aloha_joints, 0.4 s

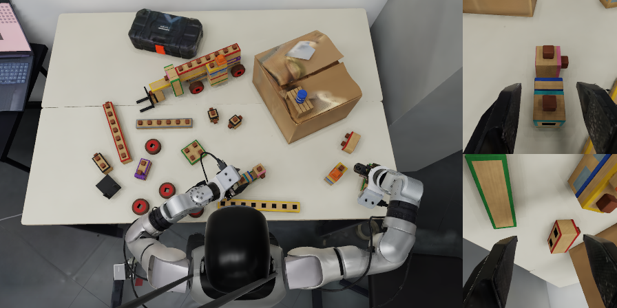R joints -25 -89 12 29 -82 -66 -3, 271 -392 85, 44 2 -90, 34 92 18, 55. L joints -35 38 -33 -37 -52 56 6, 260 -22 83, 46 -74 -50, -85 -52 -1, 45. Camera 14 3 1034, 32 0 -95, -2 -100 -1
[-0.606, 0.670, -0.579, -0.637, -0.901, 0.975, 0.099, 0.55, -0.441, -1.557, 0.212, 0.498, -1.426, -1.145, -0.050, 0.67]

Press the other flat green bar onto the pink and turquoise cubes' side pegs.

[-0.606, 0.670, -0.579, -0.637, -0.901, 0.975, 0.099, 0.57, -0.686, -1.468, 0.396, 0.669, -1.684, -1.258, -0.105, 0.68]
